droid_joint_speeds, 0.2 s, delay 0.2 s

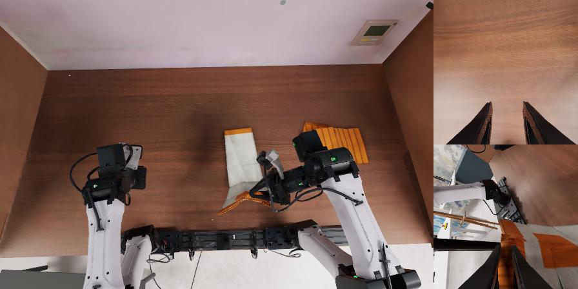R joints 9 66 63 -91 -60 -38, 124 -79 270, -18 85 -50, 63 -29 -72, 12. L joints 9 57 48 -59 -1 15, 218 287 158, 38 8 -92, -6 -99 -11, 31. Camera 27 30 901, 36 -2 -93, -3 -100 1

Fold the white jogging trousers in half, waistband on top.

[-0.07, 0.99, 0.33, -0.07, 0.07, -0.56, 1.00, 0.00, 0.00, 0.00, 0.00, 0.00, 0.00, 0.66]
